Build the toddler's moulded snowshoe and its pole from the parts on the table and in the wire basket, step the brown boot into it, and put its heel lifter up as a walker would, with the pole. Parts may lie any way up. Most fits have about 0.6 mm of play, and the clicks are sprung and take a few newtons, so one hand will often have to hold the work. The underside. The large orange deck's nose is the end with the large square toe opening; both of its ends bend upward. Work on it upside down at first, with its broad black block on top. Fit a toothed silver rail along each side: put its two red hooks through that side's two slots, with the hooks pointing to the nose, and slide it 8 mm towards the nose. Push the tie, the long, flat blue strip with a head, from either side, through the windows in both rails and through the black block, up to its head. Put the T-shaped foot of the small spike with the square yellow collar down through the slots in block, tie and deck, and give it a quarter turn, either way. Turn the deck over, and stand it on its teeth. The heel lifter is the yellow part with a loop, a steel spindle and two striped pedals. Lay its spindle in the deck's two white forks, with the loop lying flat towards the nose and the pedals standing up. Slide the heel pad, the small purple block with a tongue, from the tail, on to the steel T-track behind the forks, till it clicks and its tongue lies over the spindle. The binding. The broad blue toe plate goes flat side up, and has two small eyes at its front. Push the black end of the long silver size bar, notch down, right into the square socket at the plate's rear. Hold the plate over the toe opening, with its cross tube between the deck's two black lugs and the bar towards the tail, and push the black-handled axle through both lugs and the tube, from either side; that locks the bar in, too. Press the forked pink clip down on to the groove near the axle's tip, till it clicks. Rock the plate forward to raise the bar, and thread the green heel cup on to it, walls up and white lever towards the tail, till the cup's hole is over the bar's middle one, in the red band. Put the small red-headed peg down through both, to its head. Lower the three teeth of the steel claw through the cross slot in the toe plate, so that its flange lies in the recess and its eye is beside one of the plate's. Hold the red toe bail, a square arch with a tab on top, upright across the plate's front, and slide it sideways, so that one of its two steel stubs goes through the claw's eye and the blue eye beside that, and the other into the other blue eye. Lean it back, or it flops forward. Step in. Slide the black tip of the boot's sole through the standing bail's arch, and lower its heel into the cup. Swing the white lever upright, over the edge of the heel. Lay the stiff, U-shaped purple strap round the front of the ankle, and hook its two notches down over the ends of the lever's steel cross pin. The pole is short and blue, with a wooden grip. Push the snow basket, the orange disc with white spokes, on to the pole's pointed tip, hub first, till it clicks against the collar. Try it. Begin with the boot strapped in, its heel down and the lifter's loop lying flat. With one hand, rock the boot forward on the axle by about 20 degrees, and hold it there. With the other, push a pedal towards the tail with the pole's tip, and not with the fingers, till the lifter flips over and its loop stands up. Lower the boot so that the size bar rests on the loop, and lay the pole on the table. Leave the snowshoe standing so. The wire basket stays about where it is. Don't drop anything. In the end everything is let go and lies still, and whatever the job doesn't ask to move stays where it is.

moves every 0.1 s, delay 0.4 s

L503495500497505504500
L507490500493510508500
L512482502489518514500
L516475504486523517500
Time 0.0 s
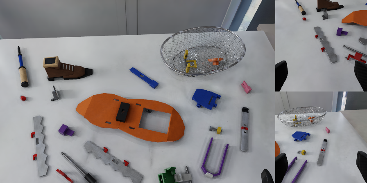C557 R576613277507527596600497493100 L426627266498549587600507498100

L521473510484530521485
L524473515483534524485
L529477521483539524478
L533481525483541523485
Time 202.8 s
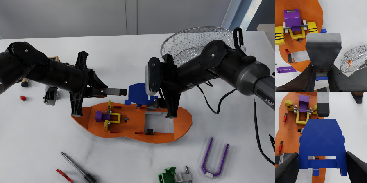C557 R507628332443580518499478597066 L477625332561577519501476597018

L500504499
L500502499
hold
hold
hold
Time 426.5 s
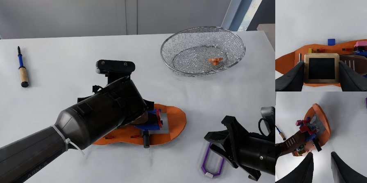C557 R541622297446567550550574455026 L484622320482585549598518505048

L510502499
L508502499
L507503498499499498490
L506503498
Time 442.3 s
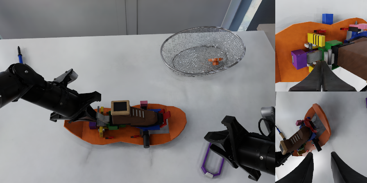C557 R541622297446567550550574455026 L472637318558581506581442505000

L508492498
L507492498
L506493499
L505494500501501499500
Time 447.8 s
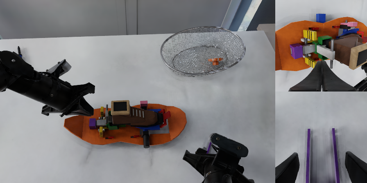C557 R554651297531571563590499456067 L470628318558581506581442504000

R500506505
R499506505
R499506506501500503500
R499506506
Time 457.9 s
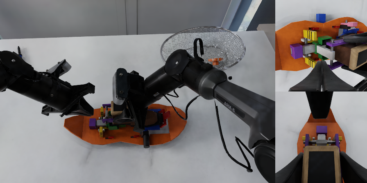C557 R485632320432574495492499600050 L470628318558581506581442504000

R500502498
hold
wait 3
R500500500500500500514
R500500500500500500512
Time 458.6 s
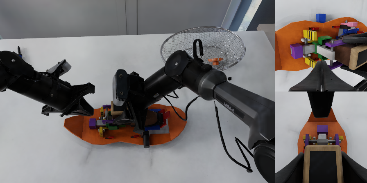C557 R485633319433574495492499600050 L470628318558581506581442504000

R500500500500500500510
hold
hold
hold
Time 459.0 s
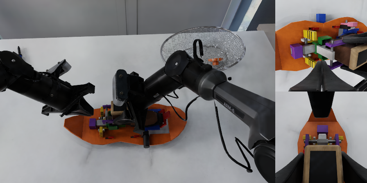C557 R485633319433574495492499600055 L470628318558581506581442504000

R510489501 L496504511504497501500
R520478501 L491508523509495503500
R537466505499503499500 L481515540515490505514
R551457509498505497500 L473520552520487508511
R563474530496518492500 L461522561524483511524
R569493549495529487500 L452523565526480514516
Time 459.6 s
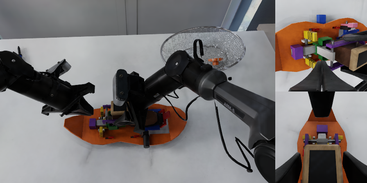C557 R485632320433574495492499600060 L469629319557582508582442504000

R572508561495538486500 L441519564527479517519
R575514565495542486500 L433516560527479520511
R577516565497544488500 L425510553526478522506
R580514563498545489500 L421505547526478524500
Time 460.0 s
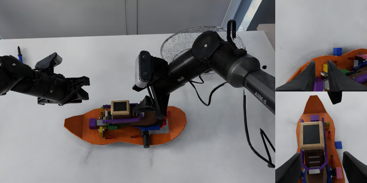C557 R500623326435576500502502600060 L460636336545583533587450505023

R583510560501545491500 L415500537524477527500
R585506559503545493500 L411497528523476529500
R588503555506544495500 L417497520520479528500
R589500553508544496500 L427498516517482526500
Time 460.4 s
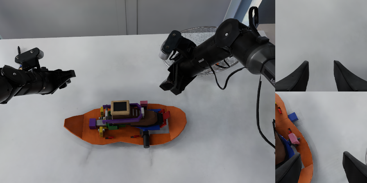C557 R523628347453585521546503589060 L438641354516576564594469514038

R583503547510539497500 L452508515510489517500
R576506543510535498500 L473518516505495509500
R548516532508522498500 L490512512503499504500
R523525524505511499500 L498503508502500502500
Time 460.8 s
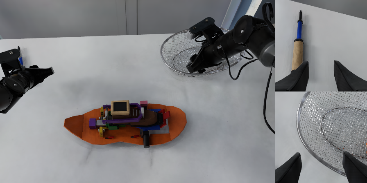C557 R548632366475588541582497557060 L410642363477558578594494533038

R507517514503504499500 L499495505
R502505509503501499500 L499492504503500501500
R501495507503501499500 L500493503
R501490507504501499500 L499494502
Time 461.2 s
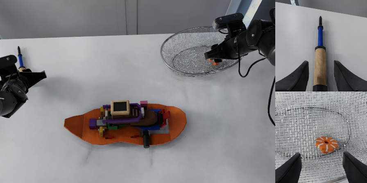C557 R568637378493585552596492526060 L401649366466552578592502539038

R502490506503501499500 L500495502
R503491505503501499500 L500496502
R502492504 L500497501
R502495502 L500498501
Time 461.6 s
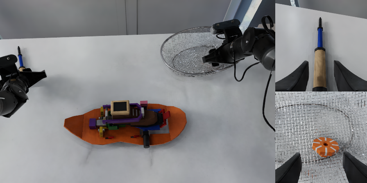C557 R568643380493585552597492525060 L400648367465551579592502539038

R501496501
R500497501
R500497501
R500497501
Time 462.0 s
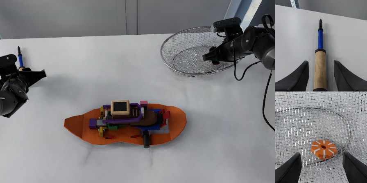C557 R569642381494584554597492524060 L400648367465550579592503539038

R500498500
hold
hold
hold
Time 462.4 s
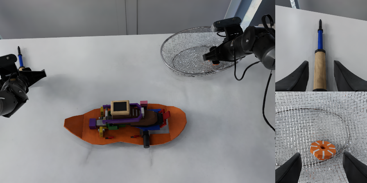C557 R569641381494584554597491524060 L400648367465550579592502539038

hold
hold
R501508500496504502500 L499505502
R503515502492508505500 L497510505499500499500
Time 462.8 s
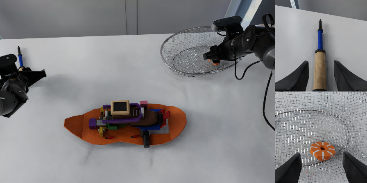C557 R569640381494583555597491524060 L400648367465550579592502539038

R504519502490511506500 L496515506
R505525499488512507500 L495519505498500498500
R504525498490508505500 L495520505497500498500
R502522499493504503500 L496517506497500499500
R501518500496502501500 L497515506497501499500
R502513500497501500500 L499513503497501499500
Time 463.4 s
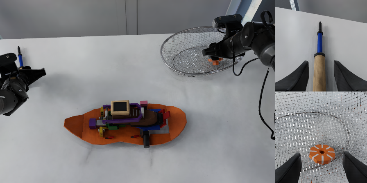C557 R569641383495585553598495518060 L400648369465549580592502539038

R502512500 L499513502497501499500
R502512501 L499513502497501499500
R501513501 L499513503497501499500
R501514499 L499513502497501499500
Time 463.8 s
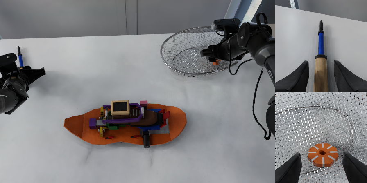C557 R569647384495588547599500511060 L398651372465549580592501539038

R502513499 L500513501496501499500
R501510498497500500460 L501512500496501500462
R501508498498500500460 L502511499497501500462
R501507497498500500460 L502510498497501499477
